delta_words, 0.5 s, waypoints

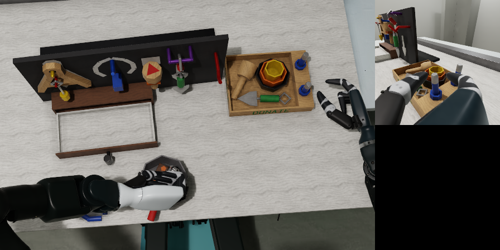R 325 1103 444, -80 1 60, 60 -3 80, 28, tips -6 69 200, 0 114 198, -12 80 139, -35 88 135, -57 99 133. L -44 1158 238, 19 69 70, 89 18 -41, 14, tips -15 91 187, -7 158 172, 5 111 123, 28 117 119, 51 127 115. Camera 1231, 0 95 30, 100 0 0

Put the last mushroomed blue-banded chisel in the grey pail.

R tipaway 0 open 6t500501500i500499500r500500500 L up 2 away 1 tipaway 0 open 17t499493498i500504501
